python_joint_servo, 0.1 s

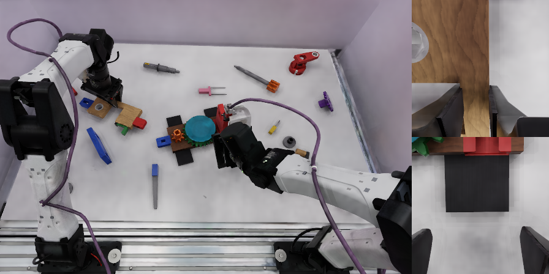R joints 44 88 41 -2 19 20, 287 -91 48, 68 20 -71, 28 -96 0, 62. L joints -3 135 116 -66 -12 -69, 467 289 41, 10 21 -97, 92 -38 1, 18. Camera -2 3 704, 46 -3 -89, 0 -100 3
right.servo_j([0.761, 1.531, 0.712, -0.027, 0.331, 0.348])
right.gripper.move(0.062)
left.servo_j([-0.047, 2.350, 2.020, -1.149, -0.214, -1.208])
left.gripper.move(0.018)

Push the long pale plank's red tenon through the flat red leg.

left.servo_j([-0.016, 2.361, 2.026, -1.206, -0.246, -1.418])
left.gripper.move(0.000)
